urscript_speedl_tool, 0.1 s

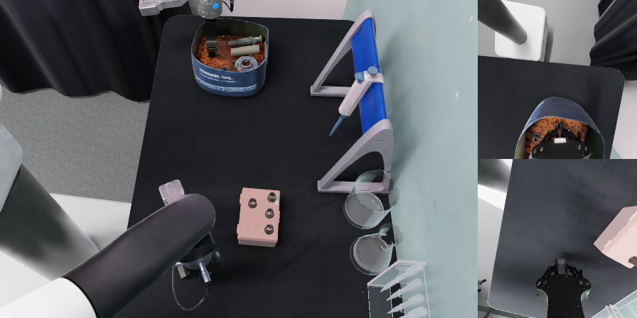R -74 841 199, 0 100 1, 92 -1 40, 17. L -70 808 756, -3 100 -1, -7 1 100, 5. Camera 888, 0 88 48, 100 0 0

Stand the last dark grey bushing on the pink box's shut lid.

speedl(in_tool([0.005, -0.006, 0.001, 0.01, -0.02, -1.08]), a=5) # right
rq_move(255) # right
speedl(in_tool([0.000, 0.000, 0.000, 0.00, 0.00, 0.00]), a=5) # left
rq_move(255) # left
